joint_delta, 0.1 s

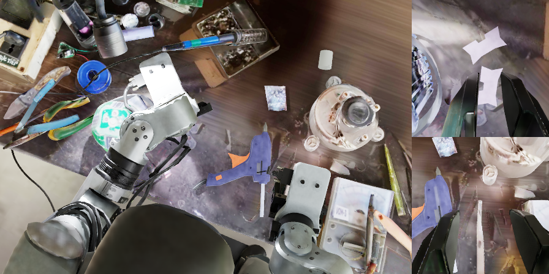R joints -23 -52 43 -38 82 27 -60, 232 -114 89, 66 8 -75, 12 -99 0, 44. L joints -31 5 -3 3 -82 32 86, 282 111 26, 27 10 -96, 71 -69 13, 19. Camera 111 -7 1017, 14 6 -99, 39 -92 0

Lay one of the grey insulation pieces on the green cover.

R500500500500500500500501 L532473482449542533484494
